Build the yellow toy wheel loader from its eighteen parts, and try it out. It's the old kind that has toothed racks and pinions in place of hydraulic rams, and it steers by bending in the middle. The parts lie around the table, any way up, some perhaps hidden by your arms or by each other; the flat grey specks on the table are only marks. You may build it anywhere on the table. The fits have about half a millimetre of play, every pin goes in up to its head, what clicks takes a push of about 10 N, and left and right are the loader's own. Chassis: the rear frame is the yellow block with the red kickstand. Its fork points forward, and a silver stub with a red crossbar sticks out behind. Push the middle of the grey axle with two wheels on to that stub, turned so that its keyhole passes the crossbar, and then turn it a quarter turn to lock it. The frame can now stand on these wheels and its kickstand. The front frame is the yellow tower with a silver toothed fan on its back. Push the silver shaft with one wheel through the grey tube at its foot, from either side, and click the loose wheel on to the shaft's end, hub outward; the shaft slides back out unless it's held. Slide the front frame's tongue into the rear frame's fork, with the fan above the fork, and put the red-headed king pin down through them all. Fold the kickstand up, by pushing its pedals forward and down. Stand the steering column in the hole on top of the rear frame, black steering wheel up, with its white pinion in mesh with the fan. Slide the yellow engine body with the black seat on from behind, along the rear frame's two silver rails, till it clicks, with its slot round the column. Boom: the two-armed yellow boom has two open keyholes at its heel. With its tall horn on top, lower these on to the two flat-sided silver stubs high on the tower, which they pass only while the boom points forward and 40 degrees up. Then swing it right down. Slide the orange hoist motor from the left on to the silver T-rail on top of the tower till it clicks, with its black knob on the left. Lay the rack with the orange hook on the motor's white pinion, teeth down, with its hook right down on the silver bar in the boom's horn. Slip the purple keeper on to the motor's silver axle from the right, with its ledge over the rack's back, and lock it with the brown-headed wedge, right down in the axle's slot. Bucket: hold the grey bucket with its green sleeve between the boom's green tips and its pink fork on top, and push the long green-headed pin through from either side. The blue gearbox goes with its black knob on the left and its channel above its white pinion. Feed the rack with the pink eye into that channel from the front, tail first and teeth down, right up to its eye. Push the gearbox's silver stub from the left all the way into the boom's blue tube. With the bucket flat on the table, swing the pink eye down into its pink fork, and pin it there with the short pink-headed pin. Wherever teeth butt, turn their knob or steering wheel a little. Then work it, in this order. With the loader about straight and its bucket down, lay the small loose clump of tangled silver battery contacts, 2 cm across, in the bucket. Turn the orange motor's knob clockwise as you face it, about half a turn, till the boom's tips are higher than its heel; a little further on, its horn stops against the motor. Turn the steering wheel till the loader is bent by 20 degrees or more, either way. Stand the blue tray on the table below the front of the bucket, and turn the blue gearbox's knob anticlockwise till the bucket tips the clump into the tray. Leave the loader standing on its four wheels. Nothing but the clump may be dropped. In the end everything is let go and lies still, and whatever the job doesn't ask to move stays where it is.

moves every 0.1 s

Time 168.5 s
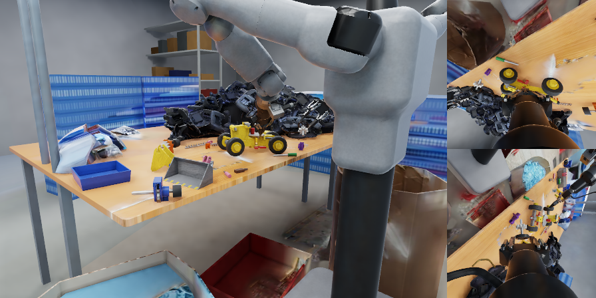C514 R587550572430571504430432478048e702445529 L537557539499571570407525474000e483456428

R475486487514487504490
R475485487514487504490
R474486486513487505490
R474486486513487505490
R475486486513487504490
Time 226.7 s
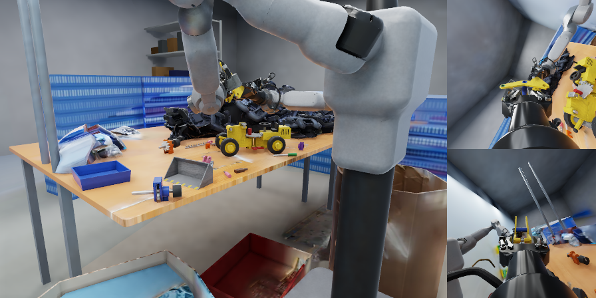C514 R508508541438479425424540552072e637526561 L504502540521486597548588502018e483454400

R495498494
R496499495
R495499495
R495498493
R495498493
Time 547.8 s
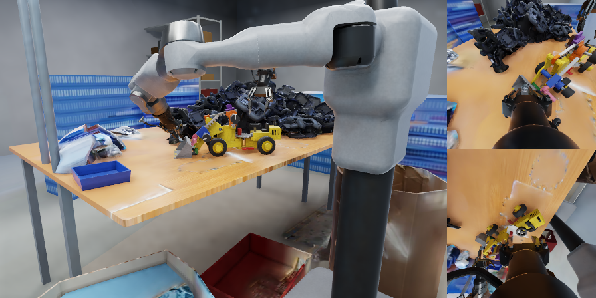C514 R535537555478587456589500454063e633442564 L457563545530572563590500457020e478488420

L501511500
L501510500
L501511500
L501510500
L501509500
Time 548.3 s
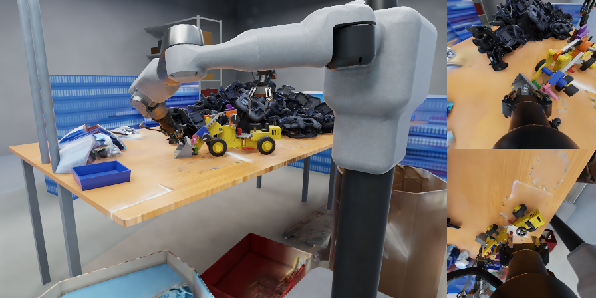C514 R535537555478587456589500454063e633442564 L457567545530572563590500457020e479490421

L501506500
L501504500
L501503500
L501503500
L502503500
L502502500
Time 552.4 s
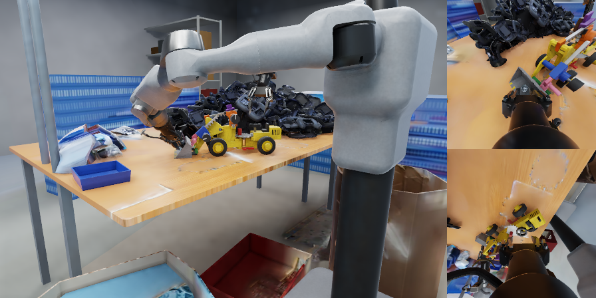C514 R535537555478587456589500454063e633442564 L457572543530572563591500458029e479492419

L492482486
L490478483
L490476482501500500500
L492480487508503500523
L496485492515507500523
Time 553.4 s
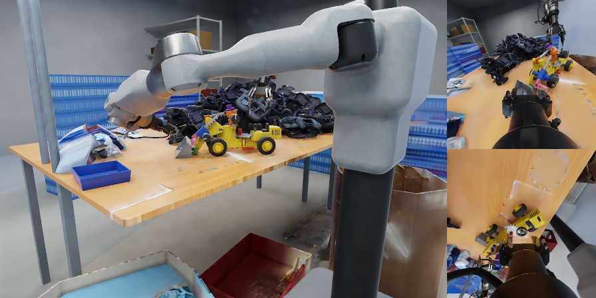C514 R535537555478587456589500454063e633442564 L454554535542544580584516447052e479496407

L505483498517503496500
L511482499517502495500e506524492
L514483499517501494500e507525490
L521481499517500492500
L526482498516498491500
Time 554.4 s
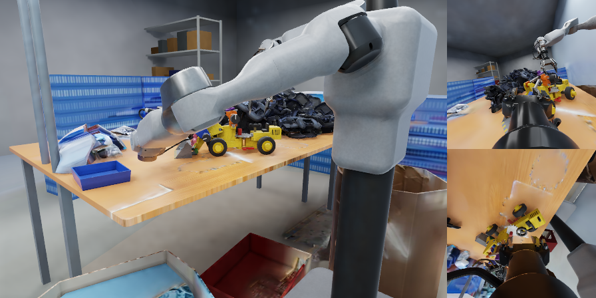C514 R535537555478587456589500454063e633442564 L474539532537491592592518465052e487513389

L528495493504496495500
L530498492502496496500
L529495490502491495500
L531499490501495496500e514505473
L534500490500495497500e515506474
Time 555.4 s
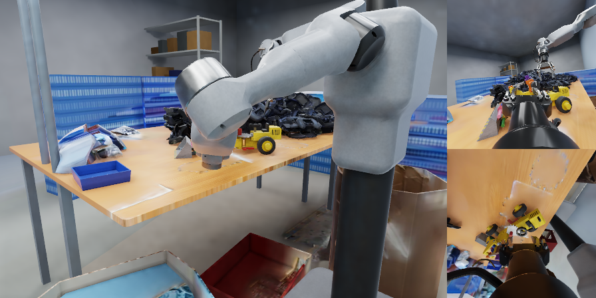C514 R535537555477587456589500454063e633442564 L500538523508488599599513494052e497511365

L530500493496494503500e511503486
L521498495496490506500
L525496495497492505500
L520498500495493507500
L516499503493492508500
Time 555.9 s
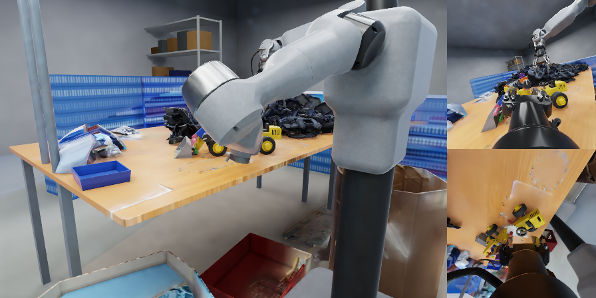C514 R535537555477587456589500454063e633442564 L509539521492498600596525508052e500513362

L514496503496494506500
L510497505498498503500
L503500507
L500498508500499502500
L499498508499499502500
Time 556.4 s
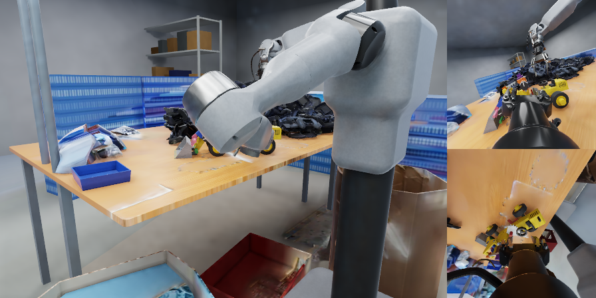C514 R535537555477587456589500454063e633442564 L512538524488501599595530511052e500516364

L499499508499499502500
L499498506
L499499503
L498500501
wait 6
L498500506
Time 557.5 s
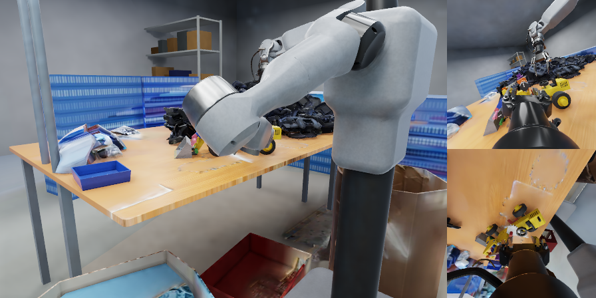C514 R535537555477587456589500454063e633442564 L511538526487501599594532512052e500518366

L498500511
L498499512501499500500
L498499507
L498500506
L498500507
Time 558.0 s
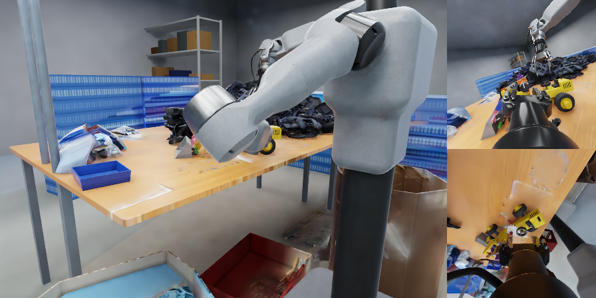C514 R535537555477587456589500454063e633442564 L511539531486500599594532513052e499522370

L499499508
L498499507
L498499507
L498499505
L499499503500500499460
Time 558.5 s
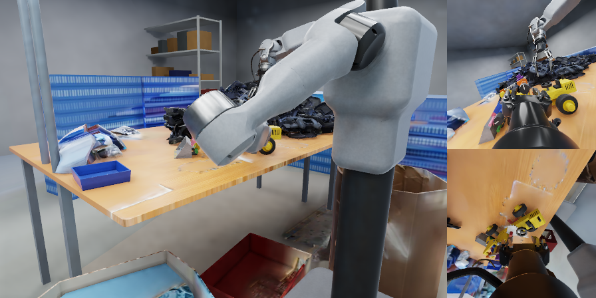C514 R535537555477587456589500454063e633442564 L510538534486500599594532513047e499524372

L499500501500500500460
L500499500500500500460
L500499500500500500464
L500500500500500500464
L500500500500500500464
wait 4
L500499500499500508490
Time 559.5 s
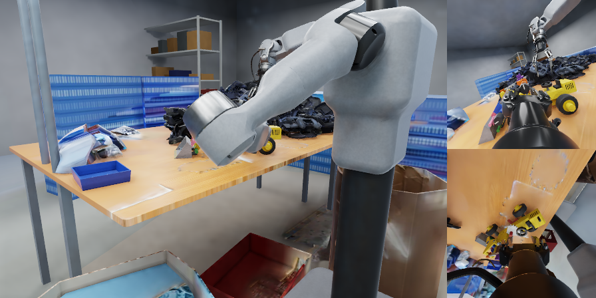C514 R535537555477587456589500454063e633442564 L510538534486500599593534513036e499524373

L500499500498500516490
L500500500497500518490
L500500499497500518490
L500500499497500519490
L500500499498500519490
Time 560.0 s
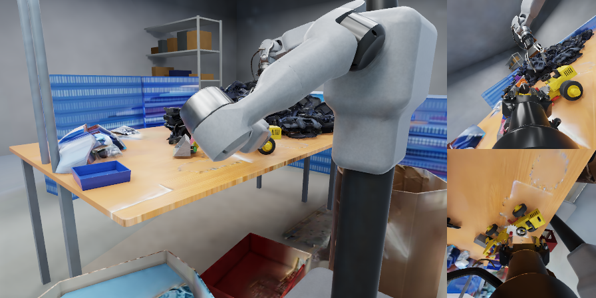C514 R535537555477587456589500454063e633442564 L510538534486500599577563511036e497522373

L500500499498499519490
L500500500497499519490
L500499500497500518490
L501499500497501518490
L500500499497500519490e500499499
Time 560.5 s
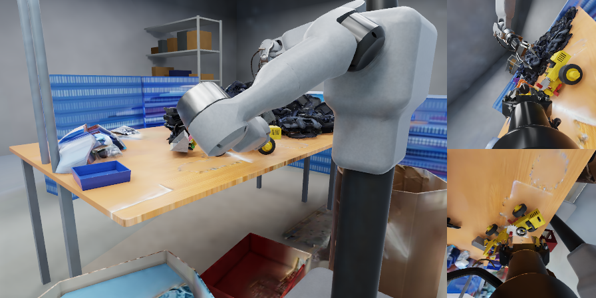C514 R535537555477587456589500454063e633442564 L510538534486500599551586507036e496520374

L500500499498500519490e500500499
L500500499498500518490
L500500500497500519490
L500499500497500519490
L500499500497500519490
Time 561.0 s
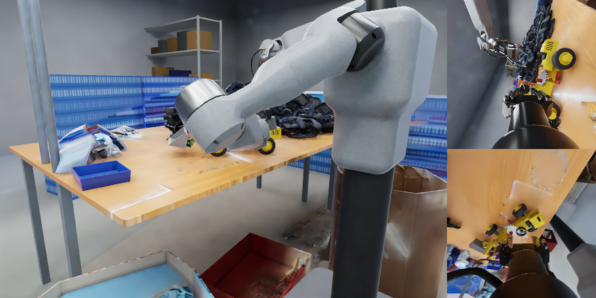C514 R535537555477587456589500454063e633442564 L511538534485500599518598503036e495519375

L500500500498500519490
L500500500498500519490
L500500499497500519490e500500499
L500499499497500519490e501501498
L499499499498499518490
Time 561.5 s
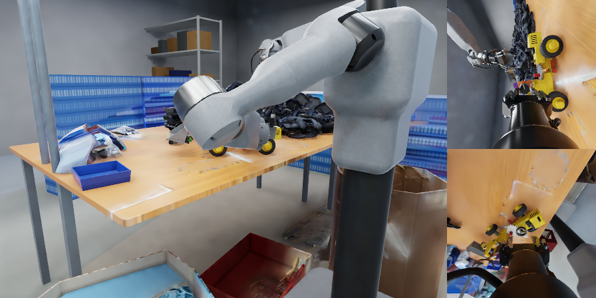C514 R535537555477587456589500454063e633442564 L511538534486499599483599499036e494517376

L499499499498499518490
L500500500497500518490
L500499500497500519490
L500499500497500519490e503503497
L500499499497500519490e505506495
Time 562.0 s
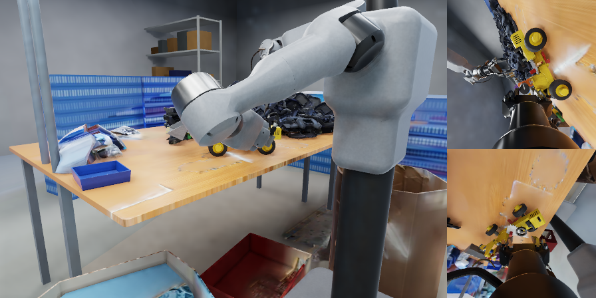C514 R535537555477587456589500454063e633442564 L511537534486499599450586494036e493516376

L499499499498500518490
L500499500498500518490
L500499500498500519490
L499499500497500519490e503504497
L499500499497500519490e505506495
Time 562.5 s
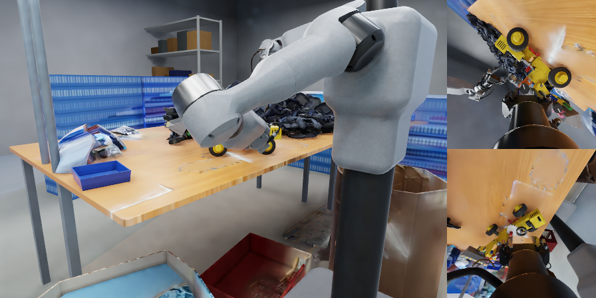C514 R535537555477587456589500454063e633442564 L512538534487498599424564491036e493517376

L498499499498499518490
L500499500498500518490
L500499500497500518490
L500499500497500519490
L500499499498500519490e503503498
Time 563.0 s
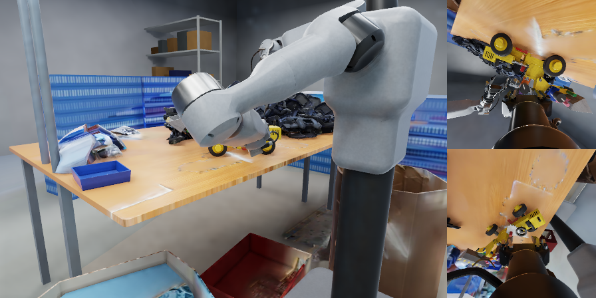C514 R535537555477587456589500454063e633442564 L512538534487498599407534488036e493516376

L500499499498500519490e503504497
L499499500498499518490
L499499500497499518490
L500499500497500519490
L501499500497500519490
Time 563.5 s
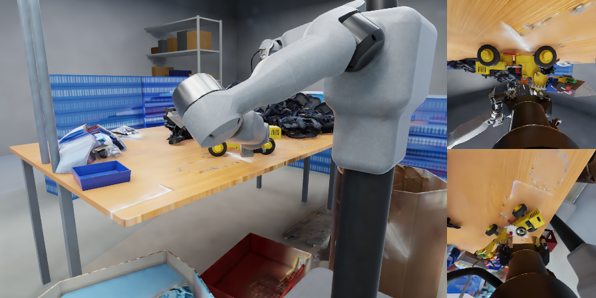C514 R535537555477587456589500454063e633442564 L512538534487498599401500487036e493516376

L500499500498500519490
L500499500498500519490
L500500500497500519490
L499499500497500519490
L499499499497500519490
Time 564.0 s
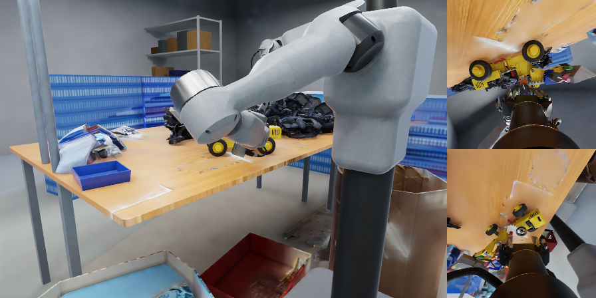C514 R535537555477587456589500454063e633442564 L512538534488498599407465488036e492515376

L499499499499500511490
hold
hold
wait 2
L499501500500500500517
L499502500500500500517
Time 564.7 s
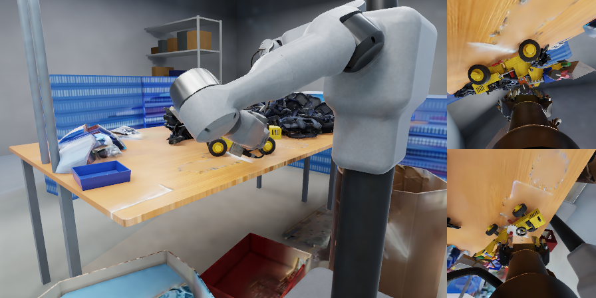C514 R535537555477587456589500454063e633442564 L512538534488497599409460488042e492514376

L499502500500500500515
L500502500499500500505
L500502500
L500502500
L501502500
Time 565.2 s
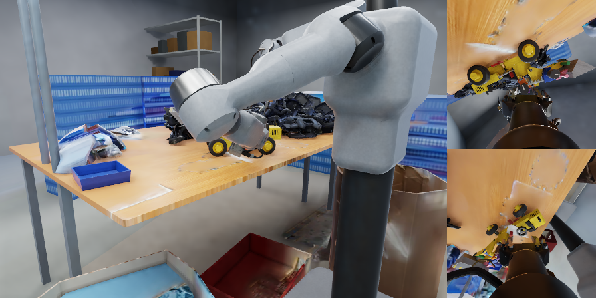C514 R535537555477587456589500454063e634442564 L512538534488498599410459488052e492514376

L501502500
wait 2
R503503503499502500500 L501502494
R505506506498504500500 L502502489
R503510502498504500500 L503502484
R500512497500503501500 L504502483
R500511494 L504502485
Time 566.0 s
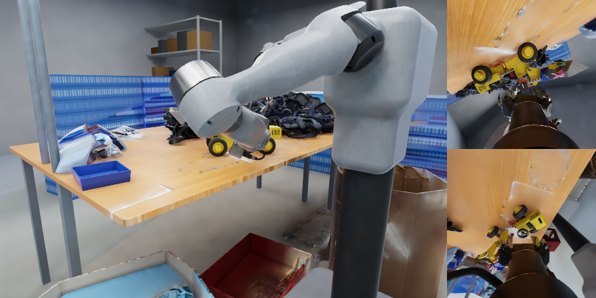C514 R535540556474586457586501449063e635444565 L512538529488498599410459488052e493511372

R502507496 L503502491
R501504498 L503499493
R501502499 L502497494
R501502499 L502497493
R501502500 L502497494
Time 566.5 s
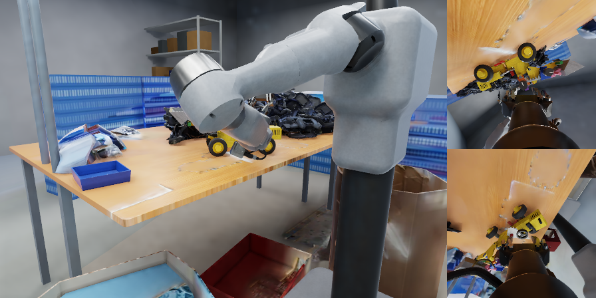C514 R535541555474586457586501449063e635444565 L513537525488498599410459488052e494509369

L502496494
L502496494
L501498496e498493499
L501500498e497495502
hold
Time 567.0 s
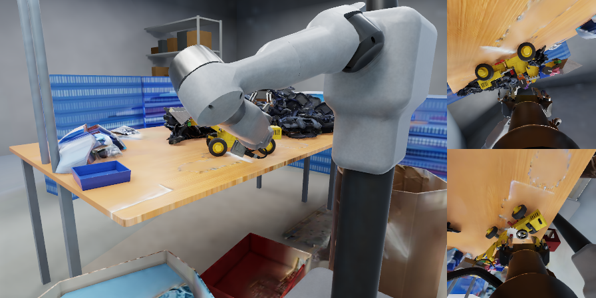C514 R535542555474586457586500449063e635444565 L513536524488498599409459488052e493506368

hold
hold
hold
R499504497500499499500
R498509494500497499500
R497510494
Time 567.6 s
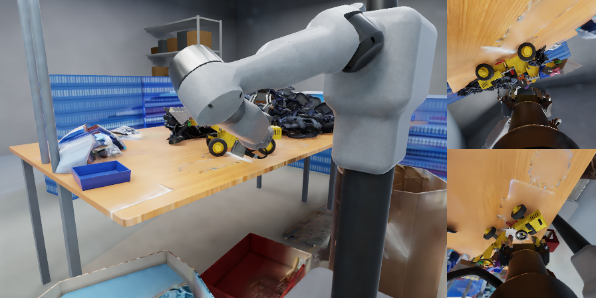C514 R535544554476587456587499451063e633445565 L513536523488498599409459488052e493506368

R497508496
R497506496
R498503496
R498503496
R498505496
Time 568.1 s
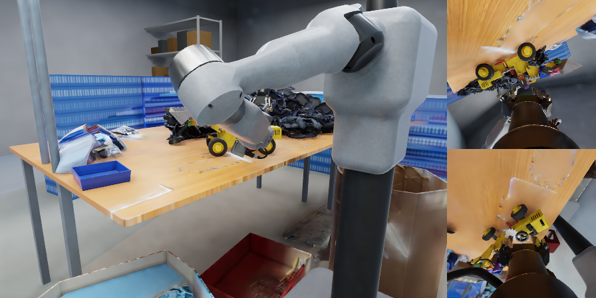C514 R534547553476587456587499451063e632446565 L513536523488498599409459488052e493506368

R498506495
R498505495
R499502497500499500460
R499500498500499500460
R499499498500500500460
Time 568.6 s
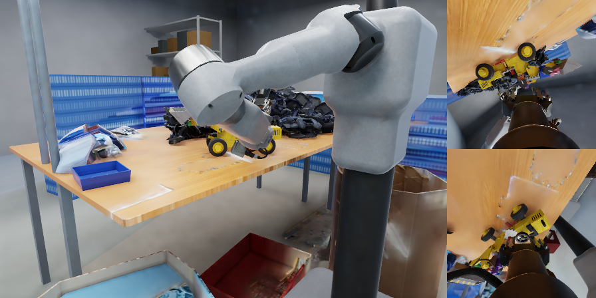C514 R534549552476587456587499451048e631446566 L513536523488498599409459488052e493506368

R499499498500500500460
R499499498500500500460
R500499498500499500460
hold
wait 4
R499500499500508500490
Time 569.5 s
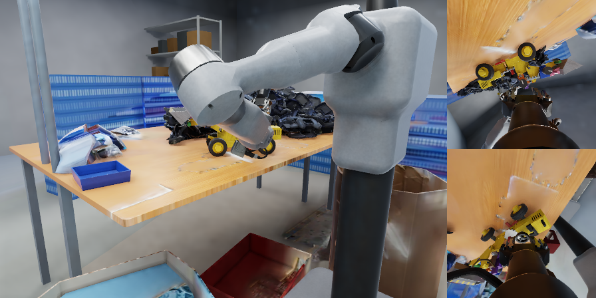C514 R534549552476587457587499450048e632446566 L513536523488498599409459488052e493506368

R499500500500517500490
R500500500499520500490
R502500501499519500490
R501500501500519500490
R501500501500520500490
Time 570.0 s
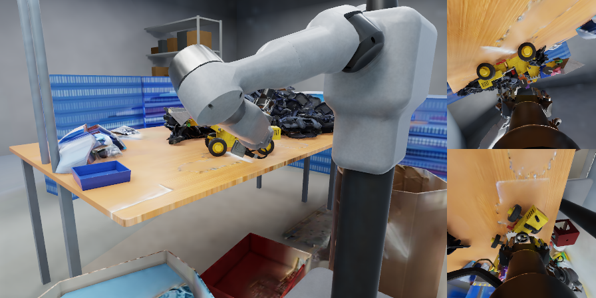C514 R533549552462586467564499423048e642446565 L513536523488498599409459488052e493506368

R501500500500519500490
R501500501500519500490
R501500501501519500490
R501500501501519500490
R501500501500519500490
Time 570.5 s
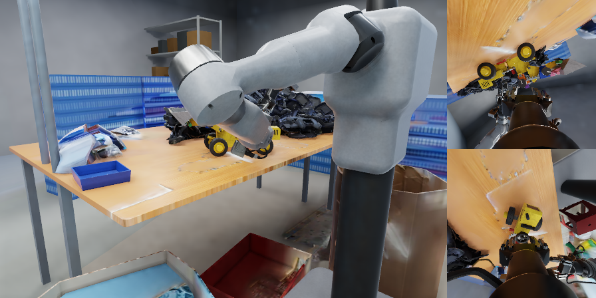C514 R533549552453587483533499405048e650448565 L513536523488498599409459488052e493506368

R501500501500519500490
R501500502501519500490e503492496
R501500502501519500490e498487495
R502500502501519499490
R501500502501519499490
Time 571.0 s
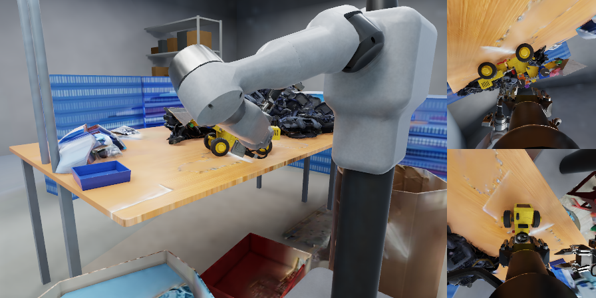C514 R533549552450587500497498400048e650445564 L513536523488498599409459488052e493506368

R501500502501519500490
R500500503501519500490e488487496
R501500503501519500490e485487496
R501499503501519500490
R502500503501519499490
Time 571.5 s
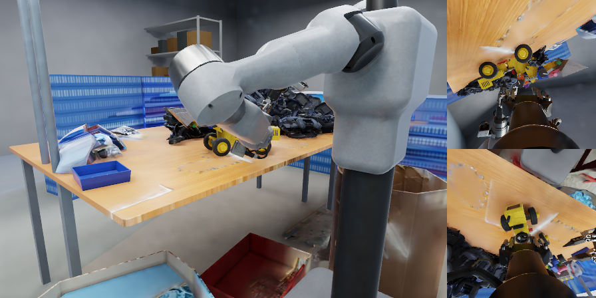C514 R533549553453587517462498408048e644441563 L513536523488498599409459488052e493506368

R501500503501519499490
R501500503501519500490
R501500503501519500490e481502501
R500500503501510499490e489504502
hold
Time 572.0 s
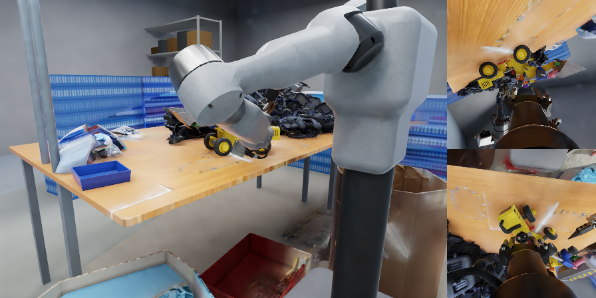C514 R533549553460587530439499421048e635440563 L513536523488498599409459488052e493506368

R500499503
R500499502
R500500502
R500500502
R500500502
R500499502
R500499502
R500500502
R500500502
R500500502
R500499502
R500499502
R500499502
R500500502
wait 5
R500499501500493500490
R500499501500485500490
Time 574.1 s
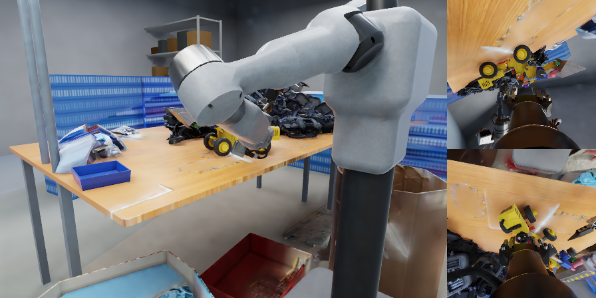C514 R532549553458587527445500416048e637441563 L513536523488498599409459488052e493506368

R501500501499482501490
R501500500500482501490
R502500501500490500490
Re506506502
Re503505502
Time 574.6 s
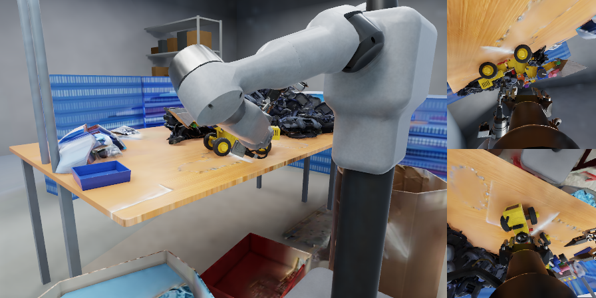C514 R533549553454587518463499407048e645444564 L513536523488498599409459488052e493506368

hold
hold
hold
R500500500500500500517
R500500500500500500517
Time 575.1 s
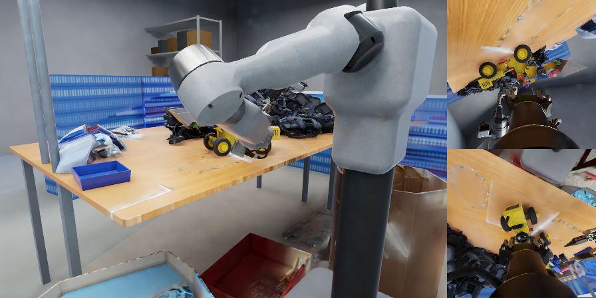C514 R533549554454587518462499407054e645444564 L513536523488498599409459488052e493506368

R500500500500500500515
R500500498499500500505
hold
hold
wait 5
R502496499 L493501495500500500469
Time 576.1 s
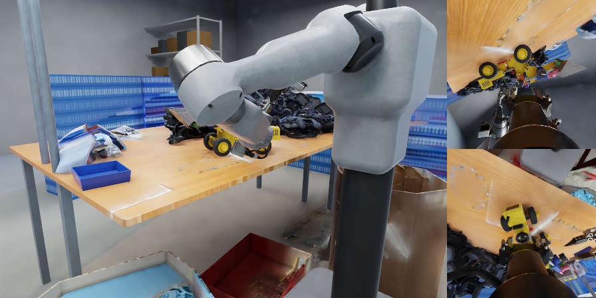C514 R533549554454587517462498407063e646444564 L513536523488498599409460489048e493505367

R504493498 L486503491500500500469
R506487497 L476508485499498500478
R508485496 L470509481499498499494
R505489498 L478508486
R504489498 L477508486496496498500
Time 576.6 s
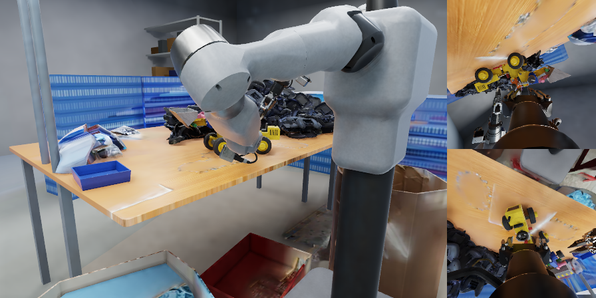C514 R536544553454587517462498407063e650443563 L503539516486500599409461487022e496499361

R506487497 L474508483494493495500
R504488498 L478505485495494496500
R503489498 L479504486495494495500
R503488498 L473506483493493494500
R503487498 L472504482493493495500
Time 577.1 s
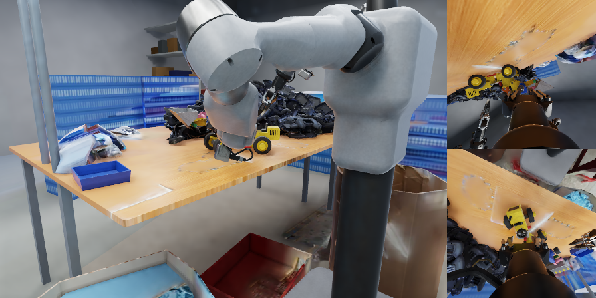C514 R538538552454587517462498407063e654442561 L490544508475513596407469480022e499491355

R502492499 L472504481494493495500
R501497499 L471505481494492494500
Re498492496 L470505481493492494500
Re498490495 L472504482493493494500
L470504481493492494500
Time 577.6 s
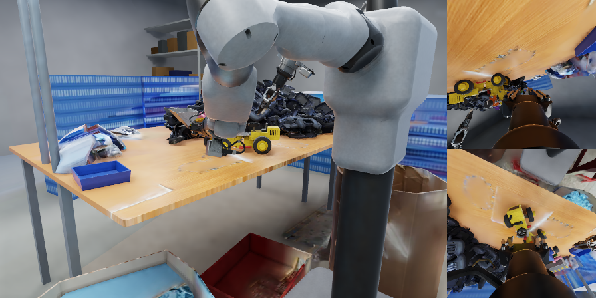C514 R538536552453587517462498407063e654439560 L475548498464529589407478470022e503484349

L469505481493492495500
L468505481494492495500
L467505480494492494500
L467506479493492494500
Re497492496 L478501488496495498500
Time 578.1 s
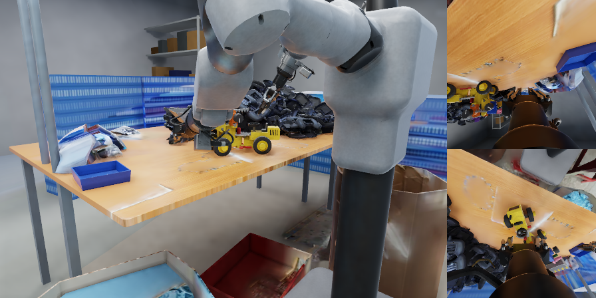C514 R538536552453587517462498407063e654439560 L461552488457544579410483460022e506480347

Re497491496 L479501489496496498500
L474506484494494495500
L465505479494492495500
L477501488497495497500
L477503488496495497500
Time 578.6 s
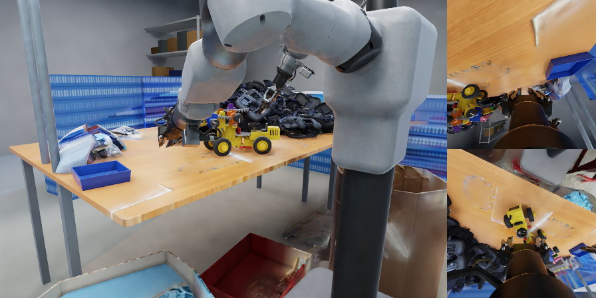C514 R538536552454587518462499407063e654437559 L450555481454554570413487453022e506480346

L473507484494494495500
Re497493496 L466506481494492495500
Re497492496 L478501489497495497500
L478502491496495497500
L473508486494494495500
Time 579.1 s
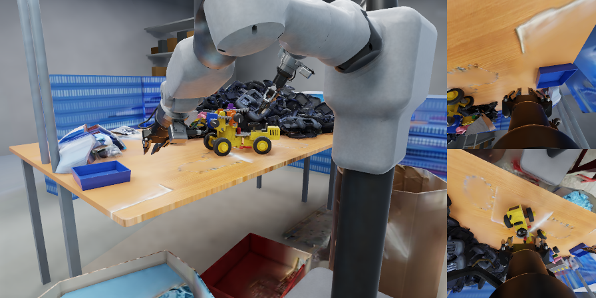C514 R538536552454587518462499407063e653435558 L440559474453564561416489447022e505481347

L468506485495493496500
L471506488497495497500
L476506492
L479506493
Re497493496 L483506494499499500500
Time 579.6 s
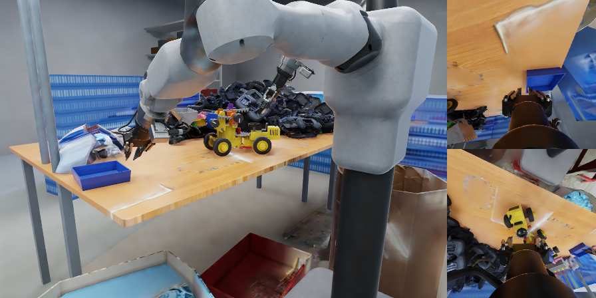C514 R538536552453587517462498407063e653435558 L426562468452569554419490442022e503484350

Re497493496 L489508498
L492508502
L494508503e497510504
L495507503e498510503
L495507502
